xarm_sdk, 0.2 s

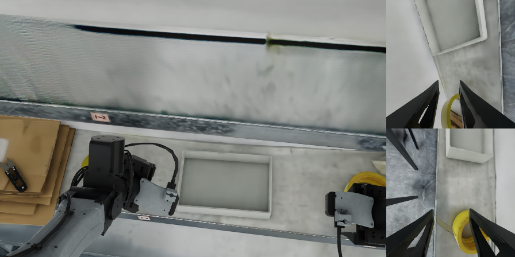R 319 -220 70, 24 44 -86, 96 1 27, 63. L 375 182 75, 60 -24 -76, -71 26 -65, 38. Camera -5 10 899, 52 9 -85, 10 -99 -5
right.set_servo_cartesian([318.7, -220.3, 69.6, 162.7, -25.2, 97.9])
right.set_gripper_position(549)
left.set_servo_cartesian([374.6, 182.2, 75.3, -139.5, -1.0, -110.9])
left.set_gripper_position(325)

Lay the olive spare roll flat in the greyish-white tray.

right.set_servo_cartesian([330.0, -252.4, 83.3, 161.3, -28.1, 97.1])
right.set_gripper_position(555)
left.set_servo_cartesian([372.1, 194.5, 91.3, -134.1, 3.0, -107.1])
left.set_gripper_position(329)
